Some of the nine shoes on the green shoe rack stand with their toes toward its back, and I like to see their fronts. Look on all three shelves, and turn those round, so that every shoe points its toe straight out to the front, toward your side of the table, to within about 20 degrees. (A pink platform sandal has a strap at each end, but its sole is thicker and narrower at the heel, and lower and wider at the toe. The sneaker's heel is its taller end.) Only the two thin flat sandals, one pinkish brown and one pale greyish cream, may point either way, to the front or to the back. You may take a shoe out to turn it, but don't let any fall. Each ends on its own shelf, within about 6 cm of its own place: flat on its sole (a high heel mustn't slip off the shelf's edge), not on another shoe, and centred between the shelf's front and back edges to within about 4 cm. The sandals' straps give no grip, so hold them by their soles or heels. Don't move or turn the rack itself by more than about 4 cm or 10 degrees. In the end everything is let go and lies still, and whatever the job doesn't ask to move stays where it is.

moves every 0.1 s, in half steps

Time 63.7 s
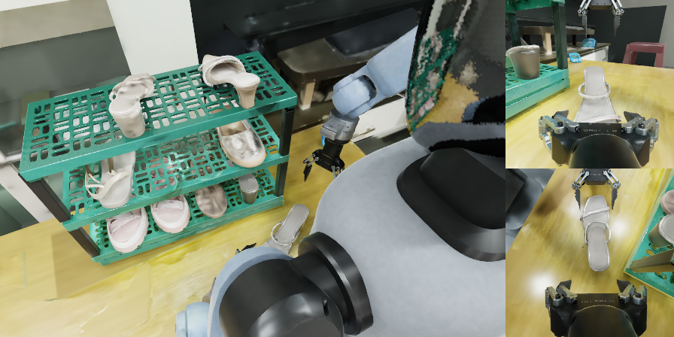C549 R547683389483596478423501564083e619542396 L513711354560532573577501436100e491647221

L550508559
L530504534
L523504528
L524510531
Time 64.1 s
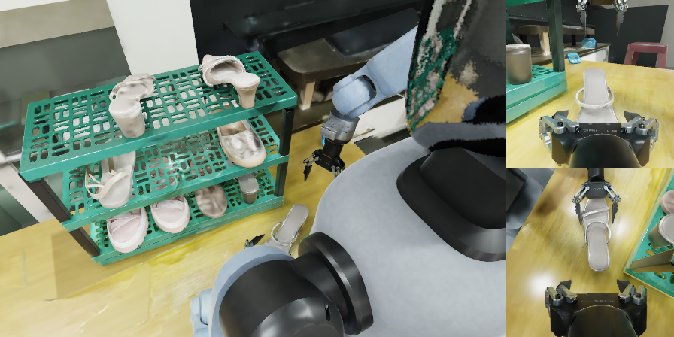C549 R547683389483596478423501564083e619542396 L521712364561531573577501436100e494652228

L529506531
L522506523
L516508520e484506512
L511504513e476502507
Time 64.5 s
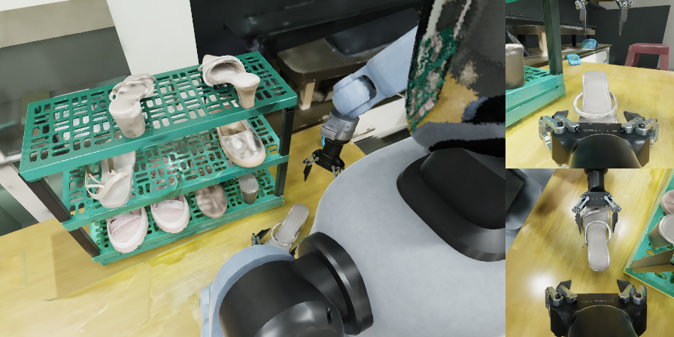C549 R547683389483596478423501564083e619542396 L525713369560531574577501436100e495654231

L506504501498500499460
L502502496498500499460
L501502498500500500460
L501502498500500500460
